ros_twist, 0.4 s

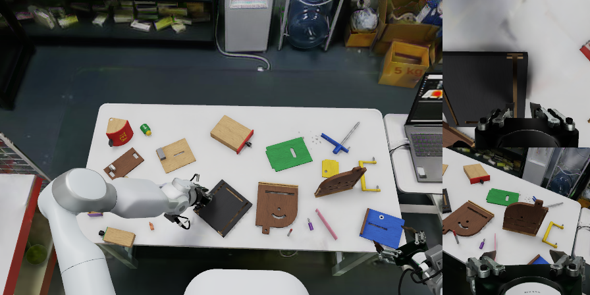R 332 -458 277, 67 18 -72, 43 -89 17, 90. L 539 68 23, 40 -33 -86, 63 77 0, 27. Camera 48 -13 1338, 46 3 -89, 3 -100 -2

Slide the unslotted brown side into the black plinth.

right_twist: {linear: {x: 0.000, y: 0.000, z: 0.000}, angular: {x: 0.00, y: 0.00, z: 0.00}}
right_gripper: {position: 0.090}
left_twist: {linear: {x: -0.001, y: -0.002, z: 0.002}, angular: {x: 0.01, y: 0.00, z: 0.00}}
left_gripper: {position: 0.018}
